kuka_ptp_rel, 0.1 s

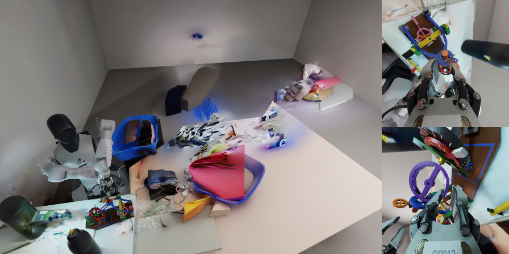R joints -159 108 146 -94 161 -41 -82, 428 65 189, 78 -22 -59, -58 14 -81, 20. L joints -63 -75 65 -109 -147 25 6, 482 133 315, 50 -10 -86, 70 -54 47, 29. Camera 1532 217 1658, -66 42 -62, 53 85 0

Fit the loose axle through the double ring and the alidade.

R: PTP_REL {A1 0.25, A2 0.05, A3 0.22, A4 -0.23, A5 0.08, A6 -0.12, A7 -0.25}
R: GRIP(21.5)
L: PTP_REL {A1 0.00, A2 0.00, A3 -0.02, A4 0.05, A5 0.00, A6 0.01, A7 0.00}
L: GRIP(30.4)
